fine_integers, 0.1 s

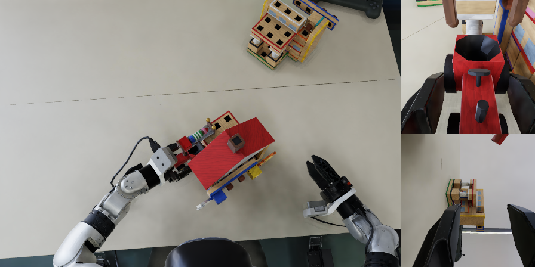R 255 -258 116, 86 51 -2, 2 1 100, 44. L 316 23 42, 50 -82 -28, -86 -51 -1, 54. Camera 69 12 950, 31 -2 -95, -8 -100 0
25507,-25753,11569,9207,16050,15777,4403,31641,2288,4196,18479,-10535,13964,5383

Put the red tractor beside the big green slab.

25532,-25765,11561,9213,16047,15752,4400,31671,2352,4176,18476,-10513,13965,4044
